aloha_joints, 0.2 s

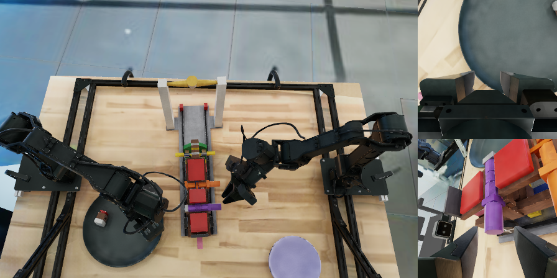R joints -1 91 37 20 -33 32, -93 -69 113, -55 69 -47, 69 5 -72, 31. L joints -18 94 69 -55 9 -68, -164 177 113, -22 -8 -97, 71 67 -22, 36. Camera -307 -1 1037, 40 -1 -92, 1 -100 2
[-0.319, 1.641, 1.197, -0.953, 0.156, -1.188, 0.45, -0.012, 1.580, 0.640, 0.349, -0.582, 0.556, 0.38]

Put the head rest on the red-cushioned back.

[-0.309, 1.607, 1.148, -0.957, 0.193, -1.218, 0.45, -0.012, 1.580, 0.640, 0.349, -0.582, 0.556, 0.39]
